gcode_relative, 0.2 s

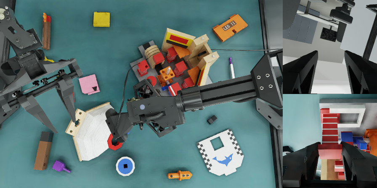R -40 -71 68, 19 -38 -91, 89 45 0, 26. L -108 157 297, -81 -41 -43, 55 -79 -28, 34. Camera -158 14 784, 21 -3 -98, 0 -100 3

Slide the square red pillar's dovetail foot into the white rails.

T1 G91 G1 X3.9 Y1.4 Z0.0 A0.3 B0.3 C0.6 S0.0
T2 G91 G1 X0.0 Y0.0 Z0.0 A0.0 B0.0 C0.0 S32.8
